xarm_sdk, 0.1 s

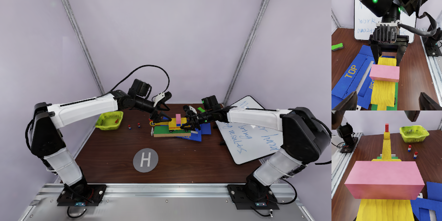R 275 -90 192, -1 91 -40, 100 -2 -6, 44. L 268 -9 275, 6 -87 -49, -100 -7 2, 79. Camera -171 0 651, 78 1 -63, 0 -100 -1
right.set_servo_cartesian([274.9, -89.7, 191.9, -171.9, -65.9, 81.6])
right.set_gripper_position(401)
left.set_servo_cartesian([268.2, -9.3, 274.8, 178.1, -60.9, -84.1])
left.set_gripper_position(723)

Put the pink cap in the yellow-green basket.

right.set_servo_cartesian([265.0, -91.6, 209.0, -178.0, -69.9, 90.7])
right.set_gripper_position(0)
left.set_servo_cartesian([266.9, -23.2, 276.7, 180.5, -62.0, -86.4])
